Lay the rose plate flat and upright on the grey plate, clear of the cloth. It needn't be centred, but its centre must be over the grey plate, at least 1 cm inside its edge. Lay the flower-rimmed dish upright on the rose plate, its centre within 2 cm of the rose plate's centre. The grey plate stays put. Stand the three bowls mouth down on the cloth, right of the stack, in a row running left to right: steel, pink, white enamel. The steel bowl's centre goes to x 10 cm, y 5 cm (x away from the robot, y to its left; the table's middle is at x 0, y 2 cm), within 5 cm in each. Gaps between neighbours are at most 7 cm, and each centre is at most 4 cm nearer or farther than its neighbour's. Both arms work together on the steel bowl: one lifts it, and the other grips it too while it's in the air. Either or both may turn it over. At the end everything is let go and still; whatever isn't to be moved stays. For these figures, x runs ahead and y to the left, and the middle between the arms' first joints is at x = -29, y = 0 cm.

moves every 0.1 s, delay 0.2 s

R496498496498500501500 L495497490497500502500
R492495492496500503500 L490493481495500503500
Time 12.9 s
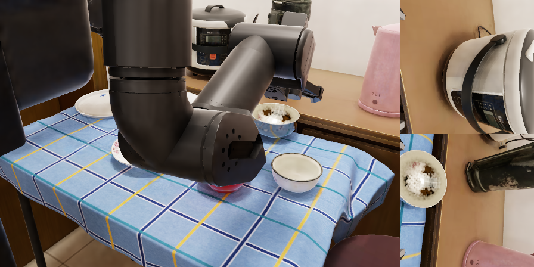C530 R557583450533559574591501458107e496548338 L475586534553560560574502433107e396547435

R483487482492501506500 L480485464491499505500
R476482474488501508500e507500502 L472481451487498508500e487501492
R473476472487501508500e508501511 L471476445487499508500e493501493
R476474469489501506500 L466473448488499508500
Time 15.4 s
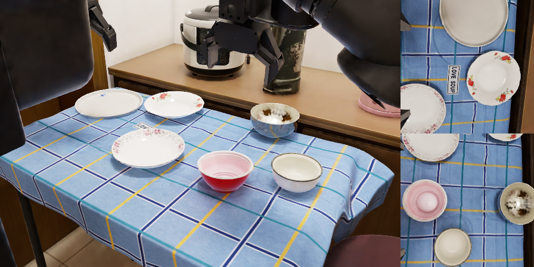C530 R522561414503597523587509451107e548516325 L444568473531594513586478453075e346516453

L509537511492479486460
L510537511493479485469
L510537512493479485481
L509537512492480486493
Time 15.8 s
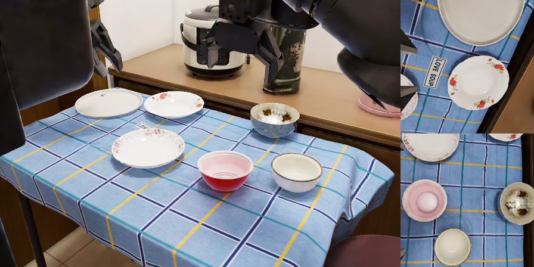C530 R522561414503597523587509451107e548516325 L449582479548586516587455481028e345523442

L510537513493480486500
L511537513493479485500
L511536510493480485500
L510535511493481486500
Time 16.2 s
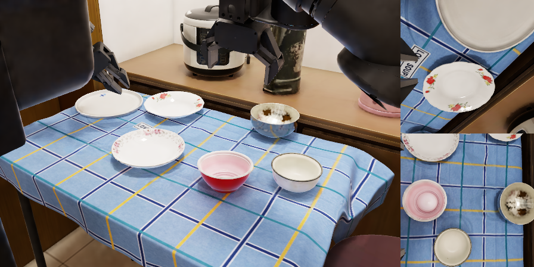C530 R522561414503597523587509451107e548516325 L454595486560576524577436510022e350532430

L508526508494486490500
L506517506496490494500
L504507504499495497500e510507492
L502503500
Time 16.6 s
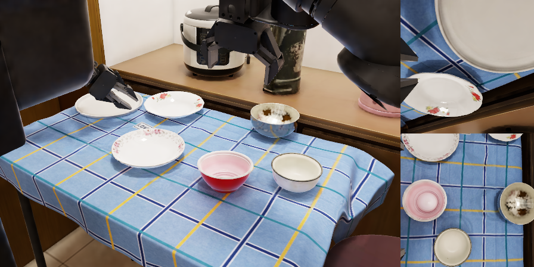C530 R522561414503597523587509451107e548516325 L457606490565569532562428529022e357538422

hold
hold
hold
hold
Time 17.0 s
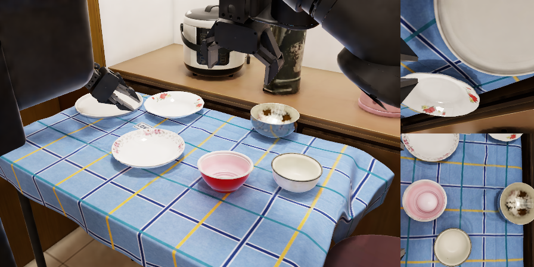C530 R522561414503597523587509451107e548516325 L457606490565568533561427530022e359540421

L503504502
L507507504
L517512508
L524516511
L525515511
L522511510
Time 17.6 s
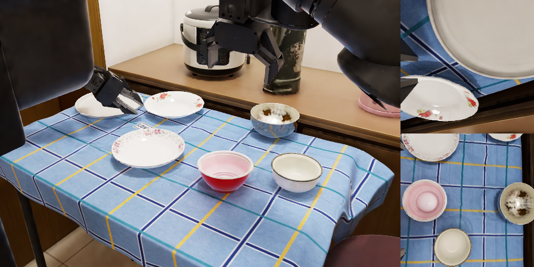C530 R522561414503597523587509451107e548516325 L462612492565569533562428531022e364542423

L516507508
L512504505
L507499503504501491478
L504495501508501483478
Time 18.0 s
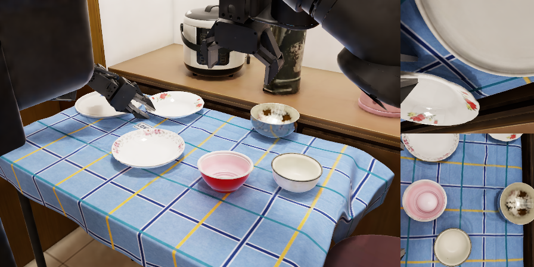C530 R522561414503597523587509451107e548516325 L468616495565569533561427531022e370544426

L496500499505500491488
L495504497500500499495
L499501500500500501495
L499501500500500501495
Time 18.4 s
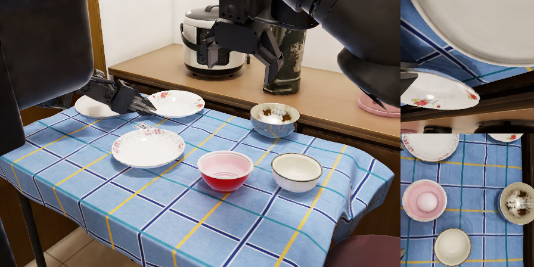C530 R522561414503597523587509451107e548516325 L469614495575555537550417525005e370544425

hold
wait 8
L498488500
L497474500
L484464503500495498495
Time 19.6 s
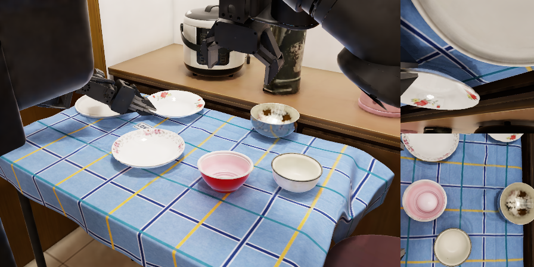C530 R522561414503597523587509451107e548516325 L469613495573557537552418525005e368544424

L474458507501491497495
L453476508501484498495
L441490508501479497495
L433500506500477498495
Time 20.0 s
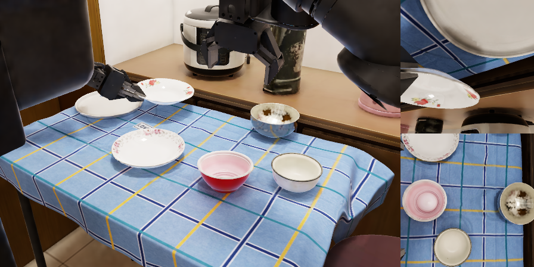C530 R522561414503597523587509451107e548516325 L457601498568557546548418531005e361540417

L434499506500477498495
L442504507500480498495e497492467
L451510506501483498495
L471520504501490498495
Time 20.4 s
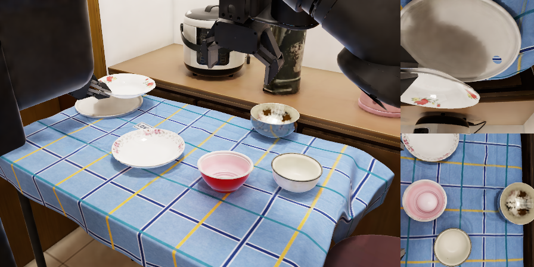C530 R522561414503597523587509451107e548516325 L430603501551557565536418544005e356537404

L489528502500497498495
L501519503
L505506505
L504501502
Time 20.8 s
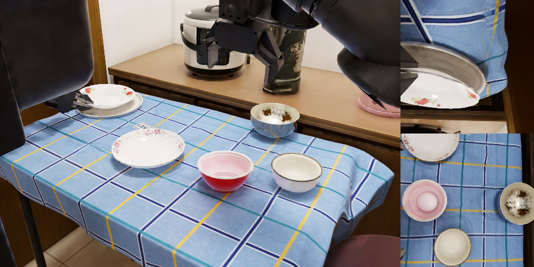C530 R522561414503597523587509451107e548516325 L422613502545556569531417547005e357537401

L503500500e497499505
L503500499e496499504
L503500500
L503500499
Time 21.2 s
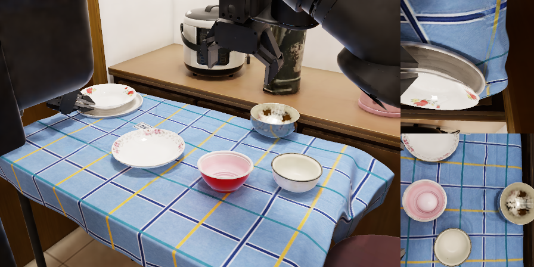C530 R522561414503597523587509451107e548516325 L422613503546556570531417546006e357537402

L503500499
L502500499
L502500499
L502499499
hold
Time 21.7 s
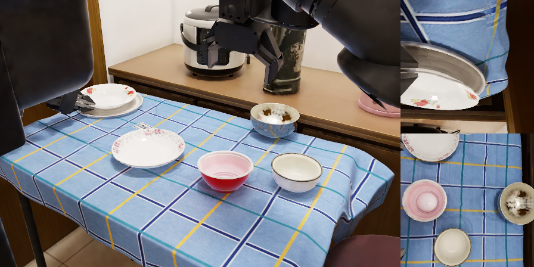C530 R522561414503597523587509451107e548516325 L422613503546555570531417546005e357537403

hold
hold
hold
hold
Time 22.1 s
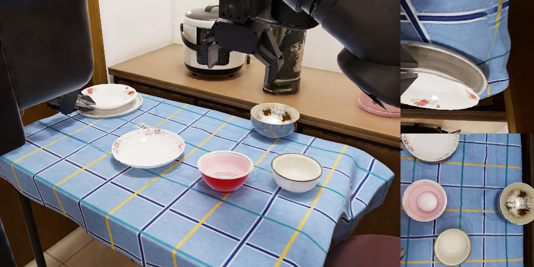C530 R522561414503597523587509451107e548516325 L423613502546555569530417546005e357537403

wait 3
L499500501500500501514
L499500501500500501512
L500499501501500500509
L499499502
hold
hold
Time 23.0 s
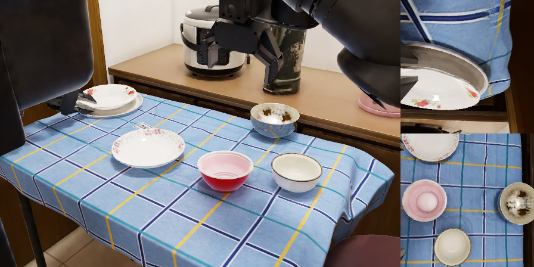C530 R522561414503597523587509451107e548516325 L423613502546555569531417546016e357537403

hold
L497497497
L495494494
L490487485
L485482479
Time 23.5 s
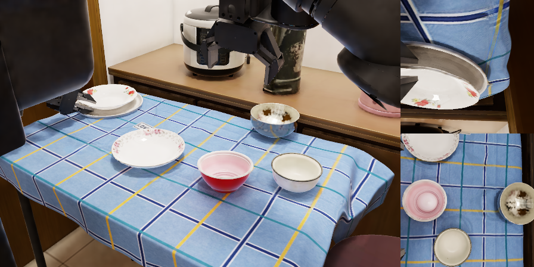C530 R522561414503597523587509451107e548516325 L422612501546555569531417546016e355535401

L485470477
L487459479
L500469470499508501500
L510485459498515502500e474472495
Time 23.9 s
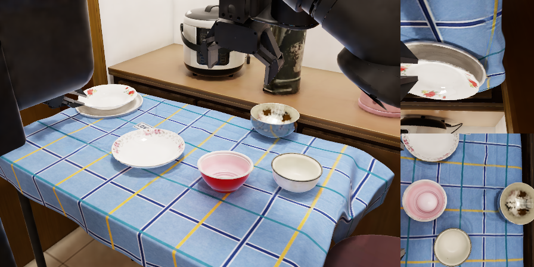C530 R522561414503597523587509451107e548516325 L418600494546555570531416546016e349528395

L519500449498521504506
L526508443497524504506
L528512441497524503506
L527511443497524503500
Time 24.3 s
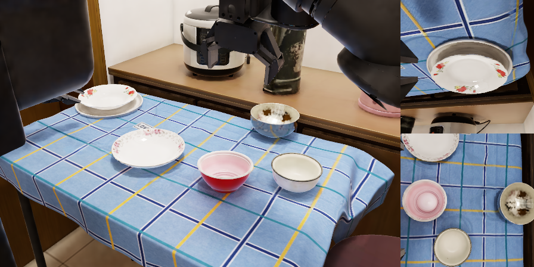C530 R522561414503597523587509451107e548516325 L425598475560559554545419537020e341520394

L527511443497524503500
L528510444497525504500
L528510446497524503500
L527508450498523502500e504509511
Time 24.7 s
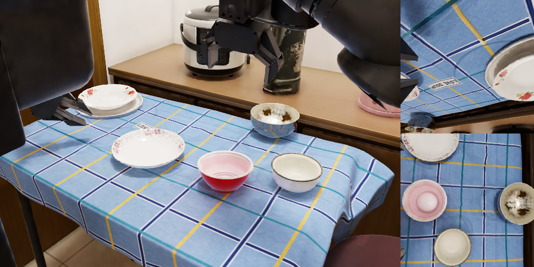C530 R522561414503597523587509451107e548516325 L435603452571564529560423522023e337518399

L519507463499516502500e505509506
L513503478499510501500
L507501489499505500500
L503500497
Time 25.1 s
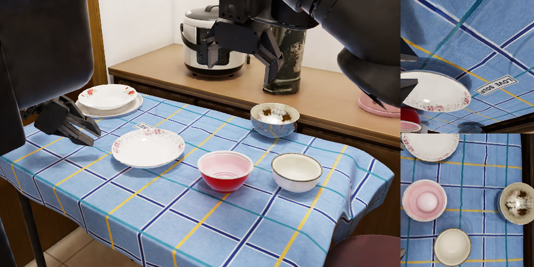C530 R522561414503597523587509451107e548516325 L443605437574566510566425508023e337519403

hold
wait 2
L504504501
L508507502
L517512504
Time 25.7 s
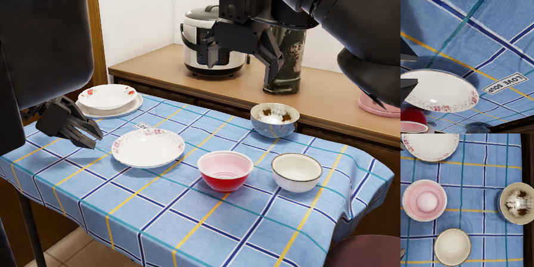C530 R522561414503597523587509451107e548516325 L444606436574566508566425508023e339521404

L522516506
L523515505
L520513505
L514509502
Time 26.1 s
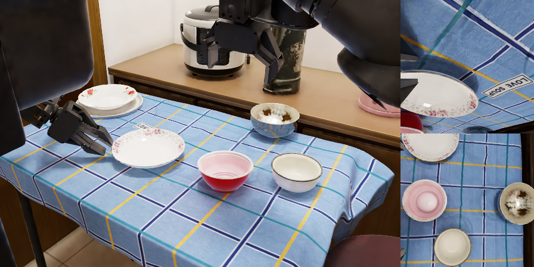C530 R522561414503597523587509451107e548516325 L451612438574566508566425507023e344527405

L509506502
L504503501500500500477
L501501500500500500477
L500500499500500500486
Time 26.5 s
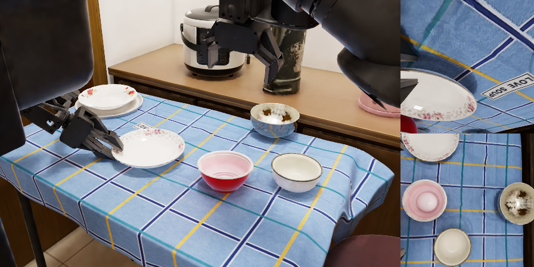C530 R522561414503597523587509451107e548516325 L455614439574566509566425507013e348531405

L500500499500500500495
L500500499500500500495
L500500499500500500495
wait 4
R506505506501500499490 L500488501
R512510512503500499490 L500477502
R524520524505501499466e507496508 L498457508
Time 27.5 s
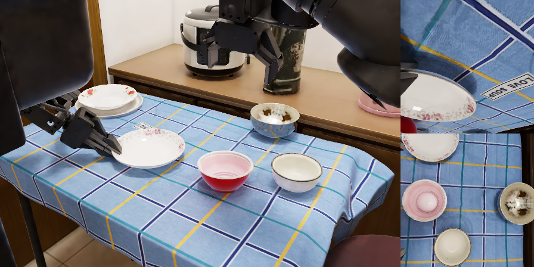C530 R523562414504597524587509451105e548516326 L454614438574567508566426507005e347530405

R534527533507502499471e507499513 L495444511500498500495
R541530537508502497460 L487453526501493500495
R538531538508501498468 L480468537500489500495
R537532538508501499466 L471486552500485501495
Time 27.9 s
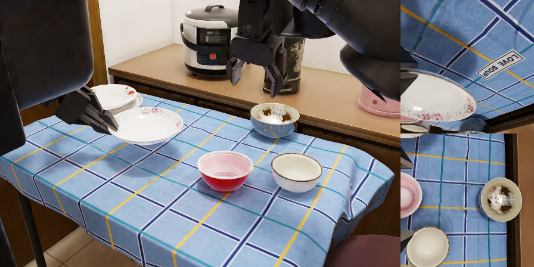C530 R536571427506594534587512451066e549517330 L453595443574567511566425511005e341524405

R538531539508502498479 L469494560501482501495
R537531539508502498489 L466500564501481502495e504503493
R536531539508501499500 L467499563500481501495e507507493
R536530537508501499500 L468498565500480500495
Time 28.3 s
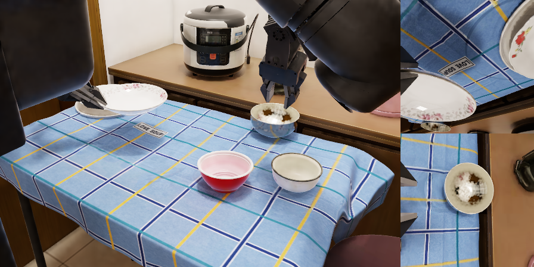C530 R551584443510589545587515452033e547523339 L440593465568568527563427526005e339522404

R535528536508501498500 L468497566501480501495
R524521526505501499500 L469498564501481501495
R515514517503501500500 L470499563501481500495
R507506509 L477511549501486500495
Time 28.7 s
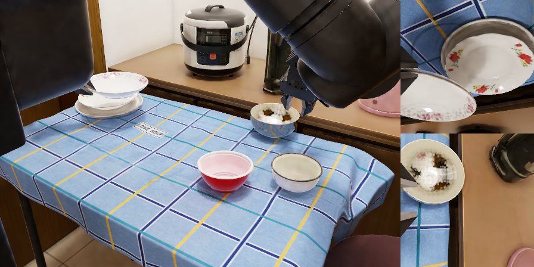C530 R565595456512583554586518453032e546526347 L427593489556570544555429543005e342525404

R502503503 L485522536501491500495
L493531520501496500495
L498532513e515514509
L501522506e512510505
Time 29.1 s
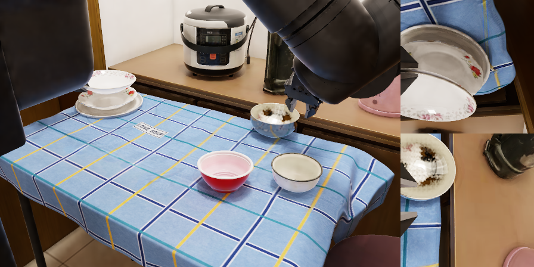C530 R567597458512582555586519453032e546527350 L419602503549570552549429550005e347531408

L502509505
L502500504
L501499503
L501498503
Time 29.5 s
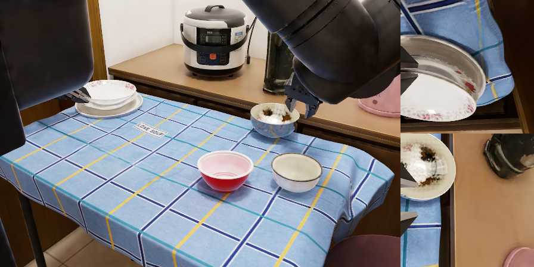C530 R566597458512582555586519453032e545527350 L419609504549570552549429551005e350533410

L501497503
L501497503
L501497503
L501497503
L500498502
hold
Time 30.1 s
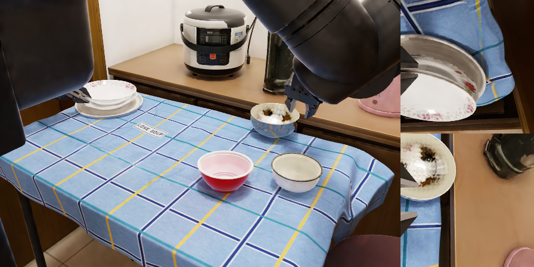C530 R566597458512582555586519453032e545527350 L420608504549570552549429550005e350533410

hold
hold
R501504503 L500500500500500499514
R501509507 L500500500500500499505
R502518513 L497499497
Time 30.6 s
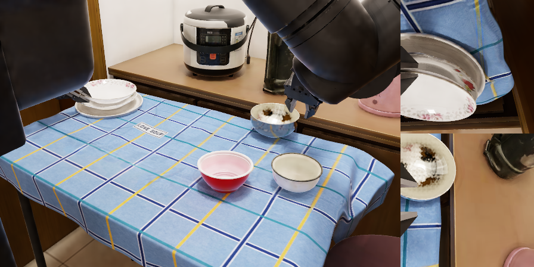C530 R567597459512582555586519453032e545527352 L420608505550569553548428550006e350533410

R502524518 L495497495
R501523515 L491492490
R500520511 L488489487
R500514506 L482479481
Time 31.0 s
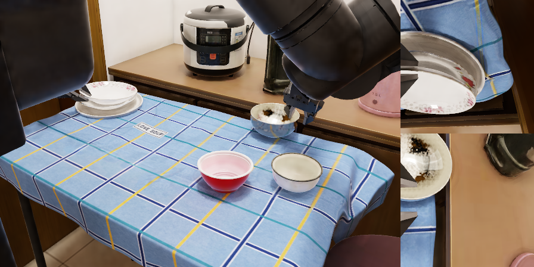C530 R567606464512582555586519453032e543529358 L419606503550569553548427550010e348531407

R499510504 L478471476
R500504502500500500468 L479473477
R500501500500500500468 L482479480
R500500500500500500479 L489490487
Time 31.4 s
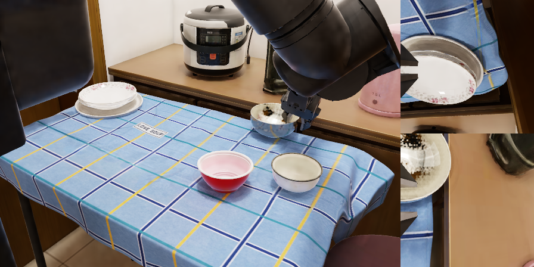C530 R567610466512582555586519453021e542530362 L412594497550568553547427549010e343525401

R500500500500500500493 L494499493
R500500500500500500493 L498503496
R500499500500500500493 L499502497
R500499500 L499502498
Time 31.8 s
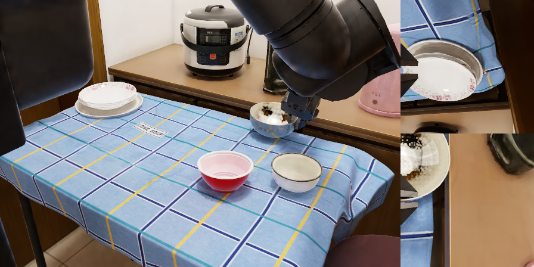C530 R567610466512583555586519453008e542530362 L410591494550569553548427549010e340521398

R501500500 L499502498
hold
hold
hold
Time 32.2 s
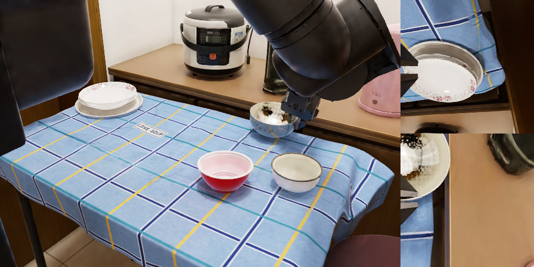C530 R567610466512583555586519453008e542530361 L409592494550569552548428550010e340521397

hold
R496489499 L508498497502503502500
R492479497 L516496495504507504500
R480469494 L533493490508513506506
R470466489500499500493 L545490487511518509506
R456472485501497500493 L552488484512520509509
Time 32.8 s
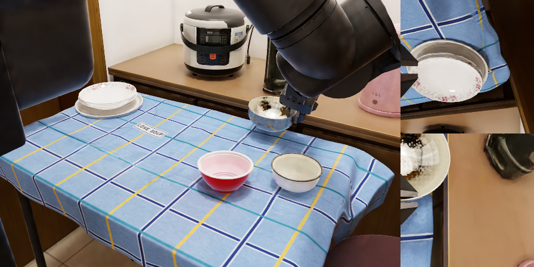C530 R564602465513583555586518452008e542529358 L415591491550569552557428540011e340521399

R450480482501496500493 L553486485513520508506
R444486479500496501493 L553487484513520509509
R445485480499496500493e483512478 L553487484513521509506
R448485481500496500493e482512481 L553486484513521508508e514518522
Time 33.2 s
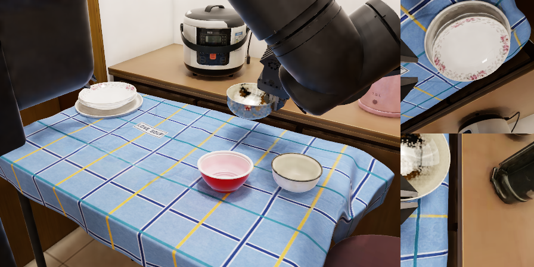C530 R546592459511582556588518456008e540531348 L435587485554568549574434509021e342525405

R449485484501497501493 L553486485513520509506e518520523
R464490487 L553485486513520509500
R475493492500498501493 L554484487513521508500
R489498496 L553484487514520508500
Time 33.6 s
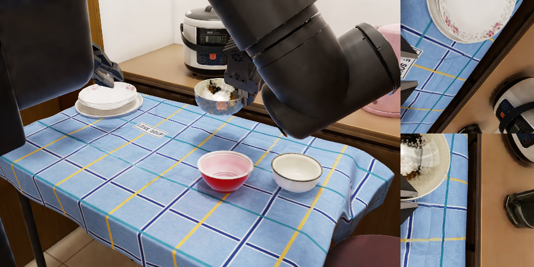C530 R528586453509582556590518460008e536534342 L455584477558568544581447476029e348531414

R495500498 L553484487514520508500
R498501498 L554483486514521508500
R498501499 L554483489514520508500
R498500499 L553483489514519508500
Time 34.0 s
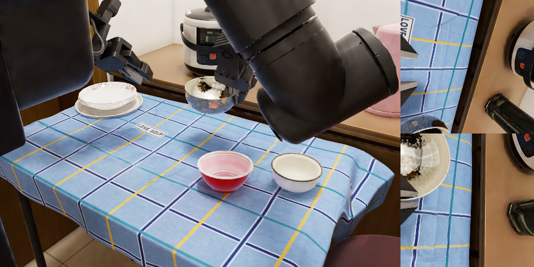C530 R525586452508582556590518461008e535535340 L474580470561569539575465444029e360539427

L552483489513519508500
L539486493510514505500
L528488497507509502500
L512495500504504502500
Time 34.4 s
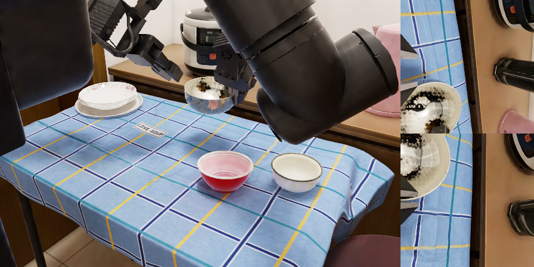C530 R525586452508582556590518461008e534535340 L492575465562570535562484423029e375543438

L505496501
L501498501
hold
hold
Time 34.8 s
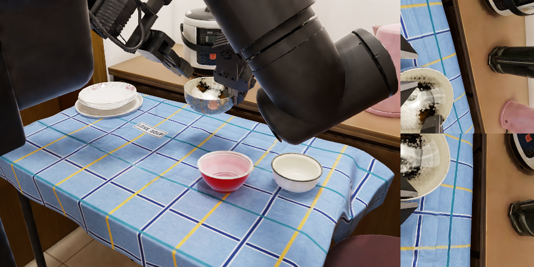C530 R525586452508582556590518461008e534535340 L495574465562570535559487420029e381544442

L504503503
L508507505501500499500
L514514509502500498500
L518520511502500498500
L515520508
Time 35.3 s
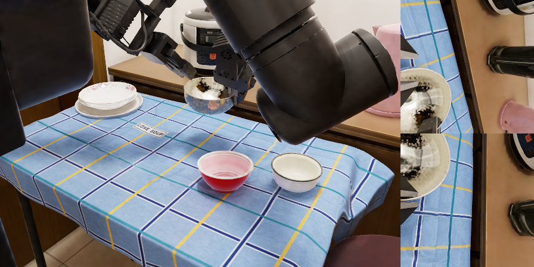C530 R525586452508582556590518461008e534535340 L498577467563569536559488420029e382544442

L511518505
L507513503
L505508502
L503503501501500500470
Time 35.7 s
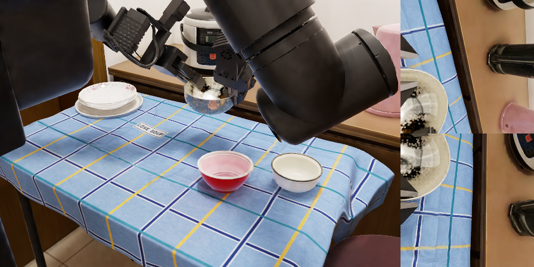C530 R525586452508582556590518461008e534535340 L503584469563568536559488420029e385544442

L501500500501500500470
L501499500500500500481
L500500501500500500488
L500500501500500500488
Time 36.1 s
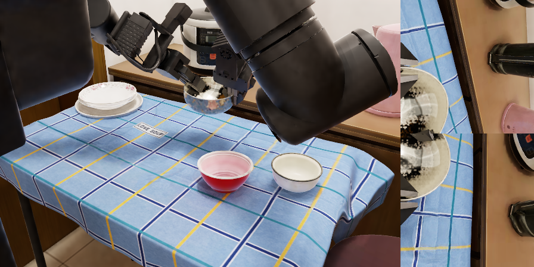C530 R524586452508582556590518461008e534535340 L503585469563568537559489420012e386544442

L500500501500500500488
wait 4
R501501500500500500519
R501501500500500500519
R501501500500500500515 L500500499500500500490
L500499499500500500490
L500499499500500500490
